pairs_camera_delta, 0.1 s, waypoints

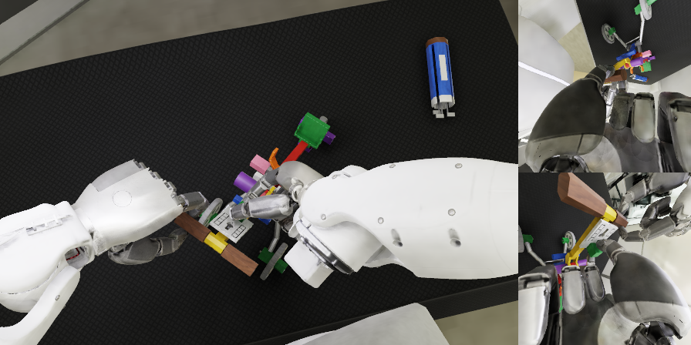R -28 53 696, -77 36 53, -45 29 -84, 13, tips -39 -86 192, -38 -107 194, -20 -77 100, 0 -78 94, 18 -84 82. L -95 69 668, 35 21 91, 48 -87 2, 16, tips -41 84 191, -41 109 192, -22 77 101, -3 78 96, 16 84 85. Camera 940, 0 -26 -97

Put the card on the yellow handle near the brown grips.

R: position x=-1 y=+0 z=+0 rotation rx=-0.1 ry=+0.0 rz=+0.1 grip=-13 thumb thumb_x=+0 thumb_y=+0 thumb_z=+0 index index_x=+0 index_y=+0 index_z=+0 ring ring_x=+0 ring_y=+0 ring_z=+0 little little_x=+0 little_y=+0 little_z=+0 | L: position x=+0 y=+0 z=-1 rotation rx=-0.4 ry=-0.5 rz=+0.1 grip=-16 thumb thumb_x=+0 thumb_y=+0 thumb_z=+0 index index_x=+0 index_y=+0 index_z=+0 ring ring_x=+0 ring_y=+0 ring_z=+0
